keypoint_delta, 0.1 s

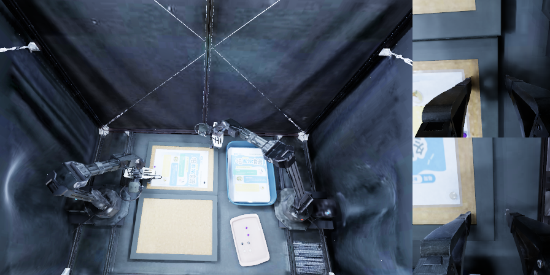R 63 1207 561, -33 94 -6, 5 8 100, 43. L -291 1214 335, 4 97 -23, -100 5 4, 44. Camera 1238, 3 90 44, 100 -3 0

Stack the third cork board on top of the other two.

R504518499503500492504503501 L494505499495500498504500499
